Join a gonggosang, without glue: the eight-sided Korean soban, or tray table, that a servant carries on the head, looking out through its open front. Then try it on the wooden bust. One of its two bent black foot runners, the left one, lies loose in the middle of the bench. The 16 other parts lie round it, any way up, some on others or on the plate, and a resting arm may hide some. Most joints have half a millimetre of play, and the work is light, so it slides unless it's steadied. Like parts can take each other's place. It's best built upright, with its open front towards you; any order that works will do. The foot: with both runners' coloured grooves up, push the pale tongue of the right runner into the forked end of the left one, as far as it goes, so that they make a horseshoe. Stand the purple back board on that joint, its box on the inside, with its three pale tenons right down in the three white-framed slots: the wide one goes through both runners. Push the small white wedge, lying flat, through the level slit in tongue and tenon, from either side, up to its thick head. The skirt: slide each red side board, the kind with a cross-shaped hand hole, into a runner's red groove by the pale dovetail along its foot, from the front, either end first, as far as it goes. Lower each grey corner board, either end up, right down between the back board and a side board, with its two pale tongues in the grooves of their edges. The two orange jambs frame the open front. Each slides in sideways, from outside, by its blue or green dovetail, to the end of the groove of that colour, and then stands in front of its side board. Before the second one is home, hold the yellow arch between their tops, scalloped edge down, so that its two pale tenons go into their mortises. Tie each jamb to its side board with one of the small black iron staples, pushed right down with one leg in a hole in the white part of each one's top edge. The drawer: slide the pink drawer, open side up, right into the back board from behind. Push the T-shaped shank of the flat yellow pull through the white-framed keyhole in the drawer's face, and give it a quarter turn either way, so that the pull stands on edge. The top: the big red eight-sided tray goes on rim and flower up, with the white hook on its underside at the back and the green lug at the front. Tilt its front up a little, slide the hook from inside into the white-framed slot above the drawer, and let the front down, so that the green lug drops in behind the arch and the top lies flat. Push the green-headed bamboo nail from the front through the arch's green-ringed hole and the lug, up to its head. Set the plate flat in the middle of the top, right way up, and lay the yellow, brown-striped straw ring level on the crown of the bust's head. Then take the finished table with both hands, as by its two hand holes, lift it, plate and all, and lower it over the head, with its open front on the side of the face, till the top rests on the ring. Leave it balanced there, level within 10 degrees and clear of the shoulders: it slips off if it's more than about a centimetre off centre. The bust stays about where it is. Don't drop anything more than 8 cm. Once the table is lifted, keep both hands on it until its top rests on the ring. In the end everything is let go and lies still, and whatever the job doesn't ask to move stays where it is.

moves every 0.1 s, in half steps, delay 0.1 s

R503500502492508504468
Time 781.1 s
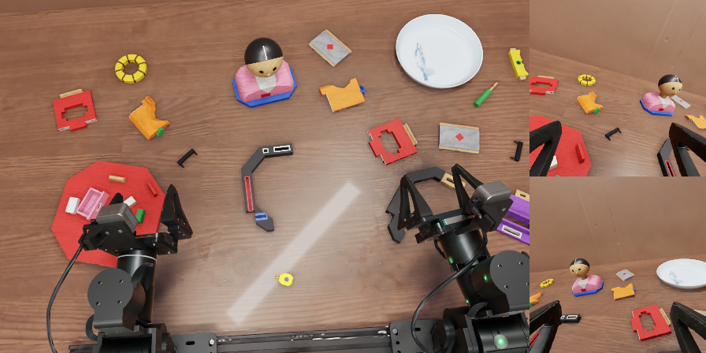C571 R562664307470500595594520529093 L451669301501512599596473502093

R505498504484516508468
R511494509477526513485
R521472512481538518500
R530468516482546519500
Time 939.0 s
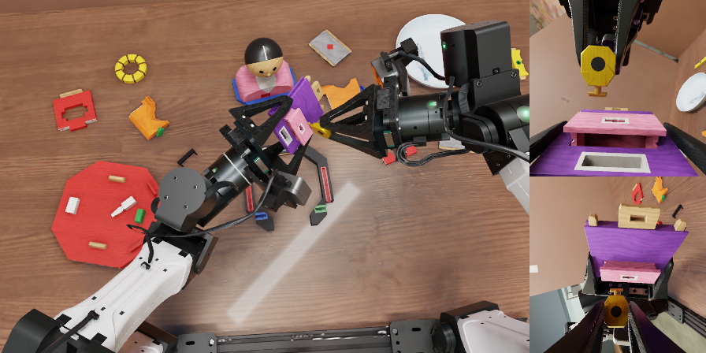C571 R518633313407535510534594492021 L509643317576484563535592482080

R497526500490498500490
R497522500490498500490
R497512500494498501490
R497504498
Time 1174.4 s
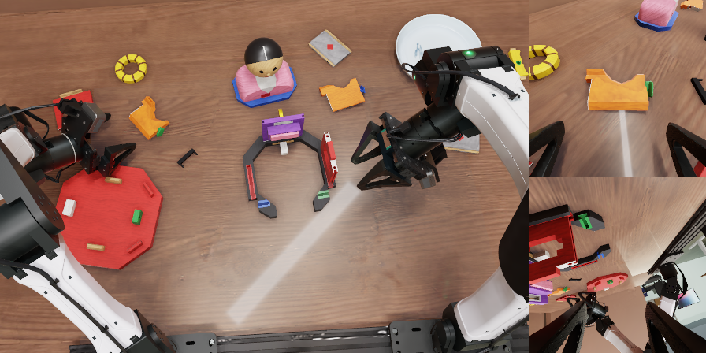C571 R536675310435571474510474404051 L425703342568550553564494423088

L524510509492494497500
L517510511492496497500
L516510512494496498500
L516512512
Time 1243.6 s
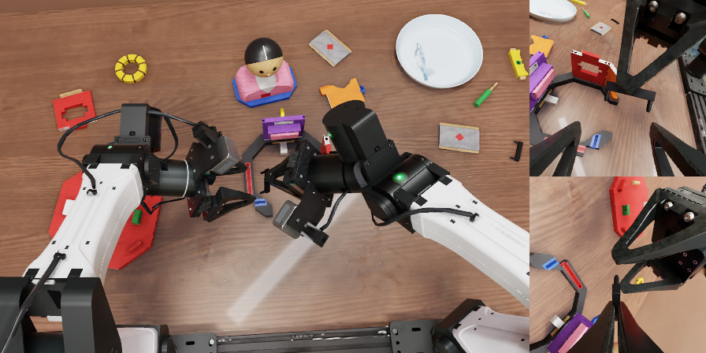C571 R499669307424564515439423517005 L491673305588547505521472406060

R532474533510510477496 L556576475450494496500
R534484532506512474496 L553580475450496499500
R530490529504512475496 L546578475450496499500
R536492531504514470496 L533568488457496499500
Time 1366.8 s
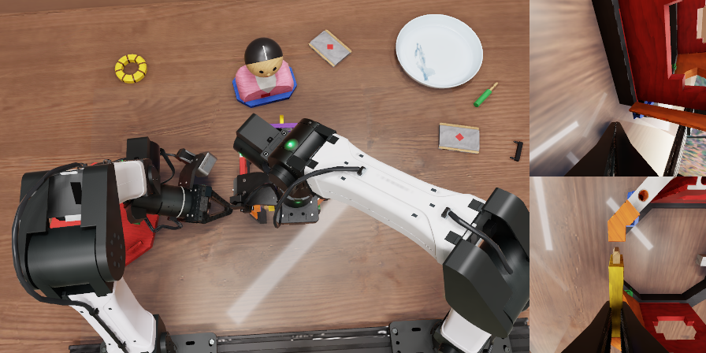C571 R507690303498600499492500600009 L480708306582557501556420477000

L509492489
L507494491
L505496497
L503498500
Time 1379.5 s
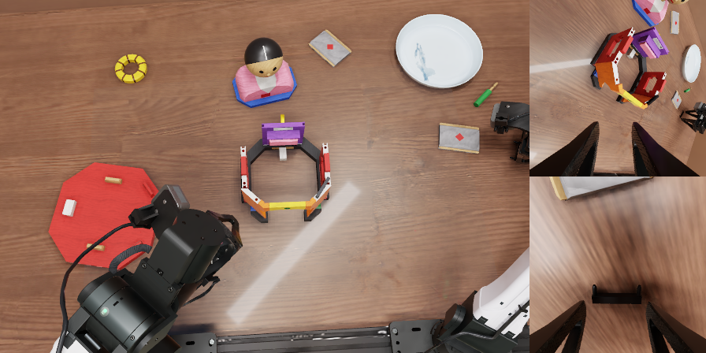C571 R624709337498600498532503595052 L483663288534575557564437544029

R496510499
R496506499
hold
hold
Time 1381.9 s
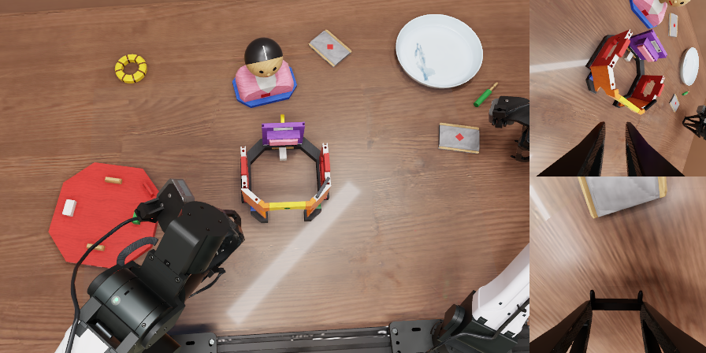C571 R620703335497599489538512592042 L484665291534574558562436545018

R433424511502546491490 L500518497
R440430511505542494490 L500516497
R439436500502538494490 L501508498
R435444489498536496490
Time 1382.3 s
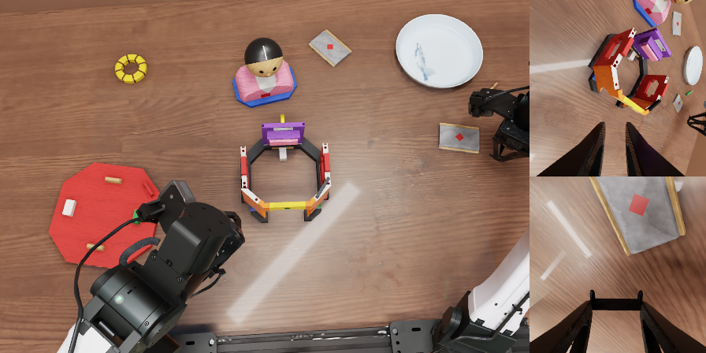C571 R608699332494598479554521582042 L484667291533575558563437545018

R425448482494536498490
R417450480496536499490
R413452477494536501490
R411452478494538501490
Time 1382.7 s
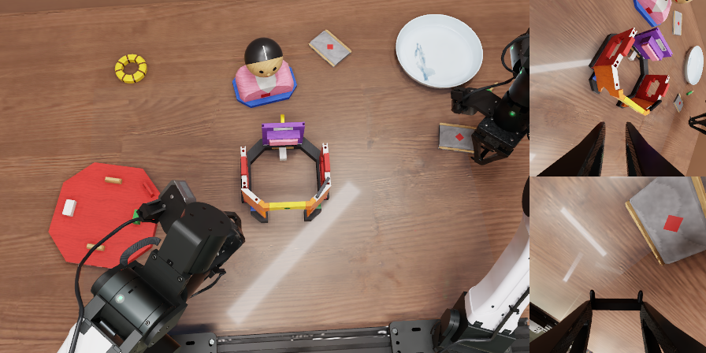C571 R598695329493595471565526571042 L484667291533575558564437545018

R427456486497532500490
R424458486499532502490
R420456482499532502490
R409452479496534502490
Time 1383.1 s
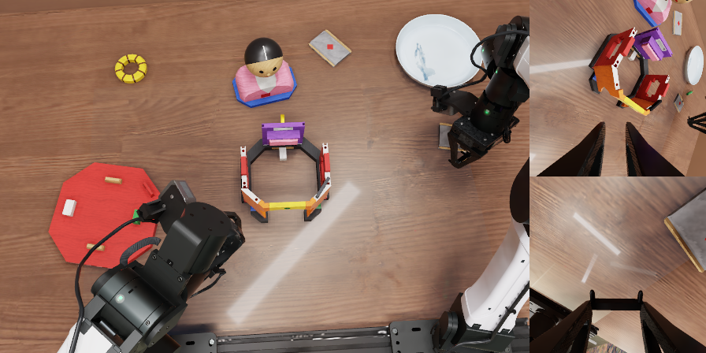C571 R585692325489593465576531558042 L484667291533575558564437545018

R432456486500528503490
R429462492503528502490
R423462495505530504490
R405460491502532504490
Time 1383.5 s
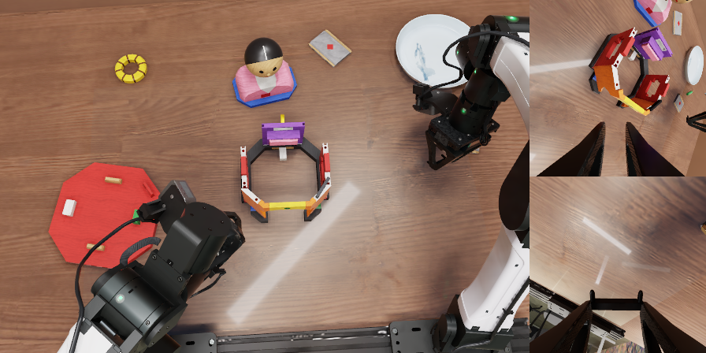C571 R576689323486592462581532548042 L484667291533575558564437545018

R427462493503526505490
R427462488502528507490
R422460486499530507490
R406458484498530509490
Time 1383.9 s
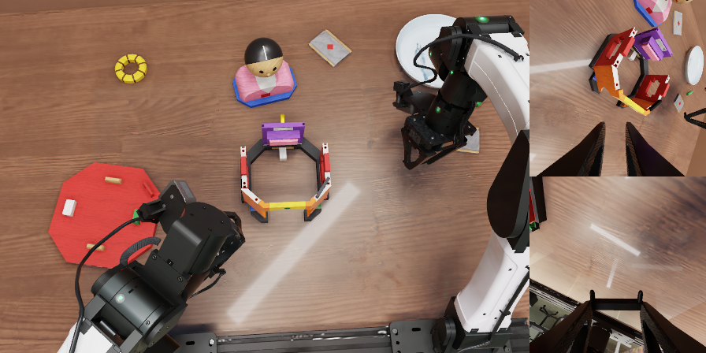C571 R563688322481591463587533538042 L484667291533575558564437545018

R426462487501524508490
R427456493503526510490
R423448495503528510490
R408442496504528511490
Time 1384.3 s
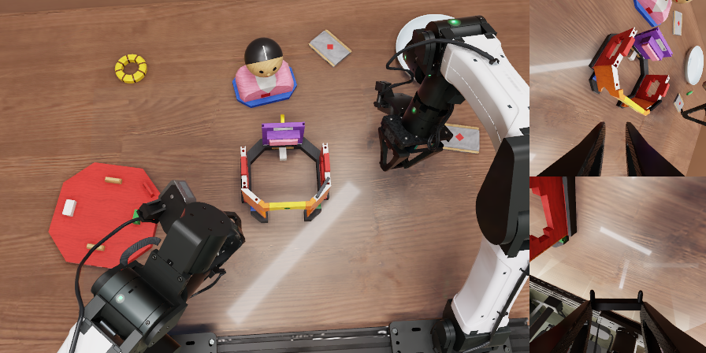C571 R553686320476589461589535527042 L484667291533575558564437545018

R422444502506524512490
R423440497503526512490
R418440491500528513490
R405438481496528512490
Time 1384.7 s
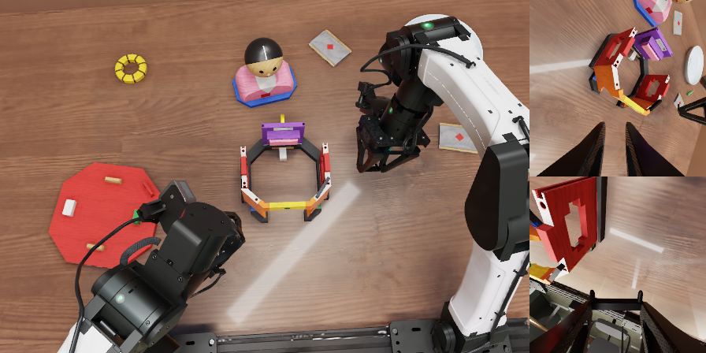C571 R542684318471587460591538516042 L484667291533575557564437545018

R423442487500524513490
R426440484496526512490
R422438479491528511490
R411436470488530511490
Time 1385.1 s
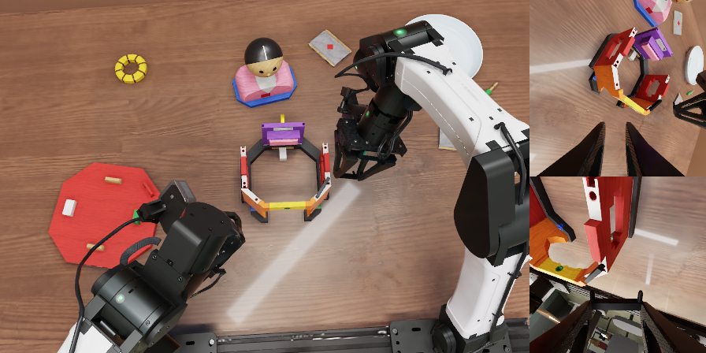C571 R533682314467584458592539506042 L484667291533575557564437545018

R407442462484532508490
R411450455479536507490
R426454462482532506490
R422456466482536506490
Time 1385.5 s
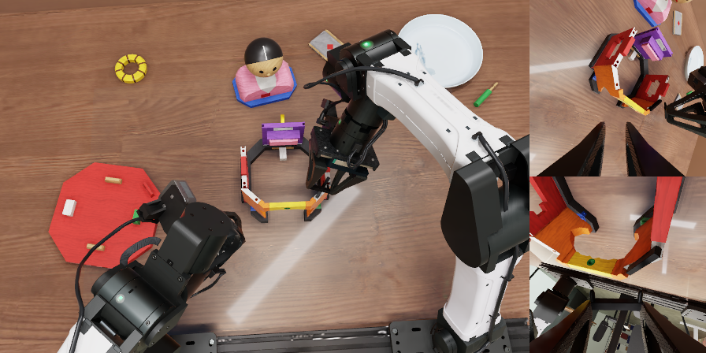C571 R519680307462579452592538488042 L484667291533575557564437545018

R418456468481538508490
R414456467481538508490
R412454463475540509490
R416456467475542509490
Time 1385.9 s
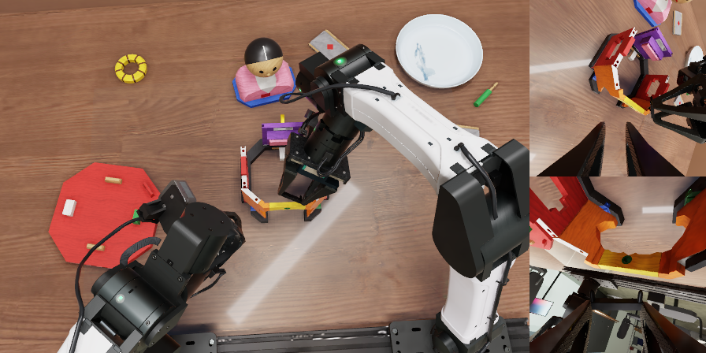C571 R509680303455576453589536474042 L484667291533575557564437545018

R431456468477538507490
R442456470477536507490
R451458474478532505490
R457460476479530507490
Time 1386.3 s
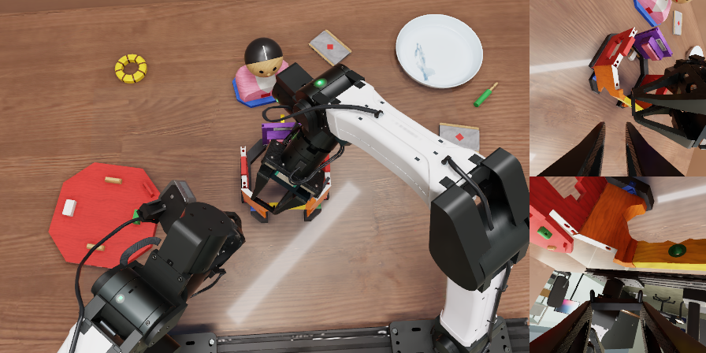C571 R498680300446571455583534456042 L484667291533575557564437545018

R463462479482526506490
R475460480485518506490
R481462485488514506490
R485468490492512507490
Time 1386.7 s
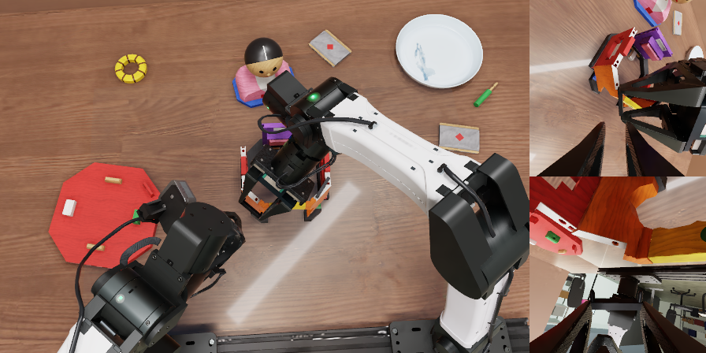C571 R492680298441568456576529442042 L484667291533575557564437545018

R483474492492512507490
R485476490492512507490
R485476490492512507490
R489472491494508508490
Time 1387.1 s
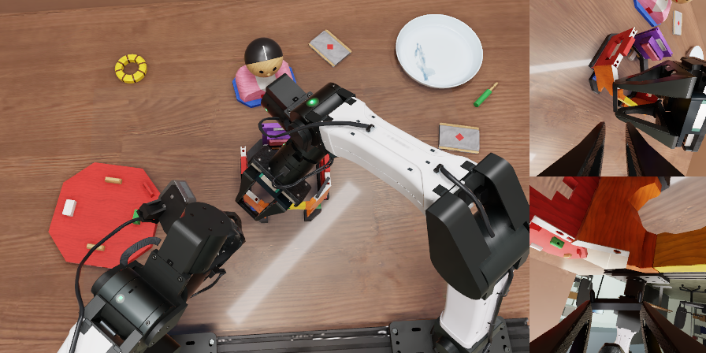C571 R491682298438566458572526436042 L484667291533575557564437545018

R492464491497504508490
R492462491500502510490
R492462491501502508490
R492462491503500510490
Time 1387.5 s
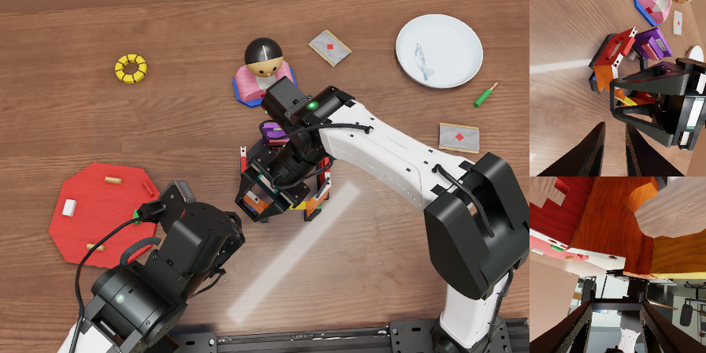C571 R490683298438566458570524433042 L484667291533575557564437545018

R492460491503500510490
R493466492503500510490
R495478496501500506490
R498492499
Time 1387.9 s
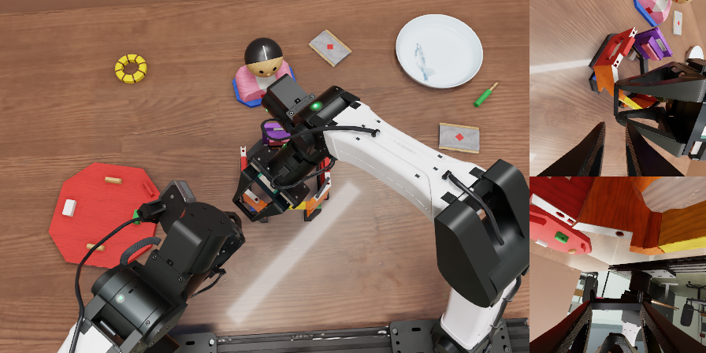C571 R490679297436564459569527433042 L484667291533575557564437545018

hold
hold
hold
L501510506508504493500
L504520514514508488500
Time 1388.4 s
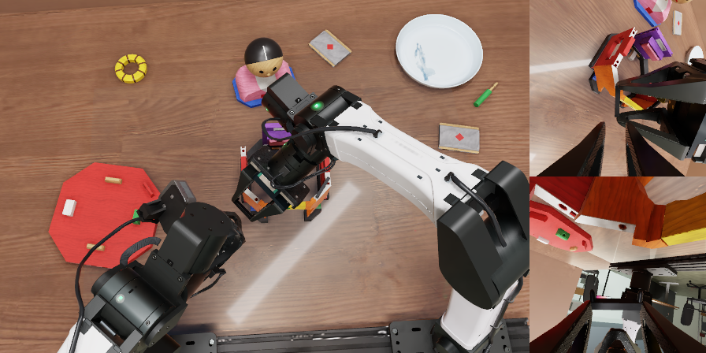C571 R489678297435563459569527433042 L485667292534574558563437544018

L506532512509510492500
L510524510504510495500
L511518509500508500500
L511514509
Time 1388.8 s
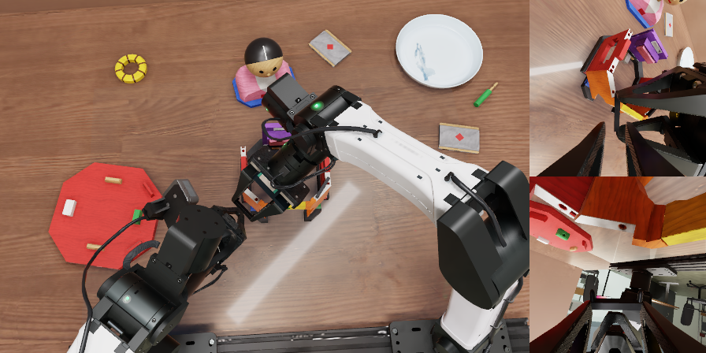C571 R489678297435563459569527433042 L485671294537569562561432539018

L508516509
L507516508
L505512507
L504512508
